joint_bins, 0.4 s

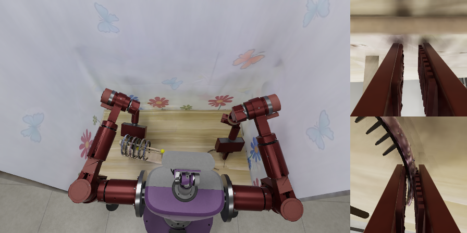R joints 33 110 79 97 -145 -50 151, 285 -280 40, -39 7 -92, 13 -98 -13, 5. L joints 165 -103 -67 -71 -18 -79 -158, 327 334 30, -72 10 -69, -15 -99 1, 9. Camera -93 37 1231, 49 1 -87, 5 -100 1

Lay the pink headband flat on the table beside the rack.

122 128 128 127 128 131 129 0 128 128 128 128 128 128 128 23
